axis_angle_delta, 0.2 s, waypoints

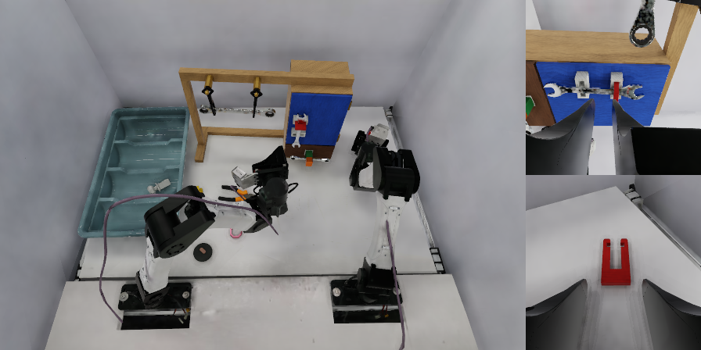R 550 -431 31, 89 -44 -10, -44 -90 0, 58. L 370 -58 214, 99 12 0, -1 3 100, 20. Camera -167 10 942, 53 -2 -85, -2 -100 1

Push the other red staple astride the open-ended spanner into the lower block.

right position: 1.2 -0.6 -0.5; rotation: -0.30 -0.94 -0.13 1.1
left position: 0.0 0.0 0.0; rotation: -0.32 0.52 -0.79 0.8; gripper: 1.9
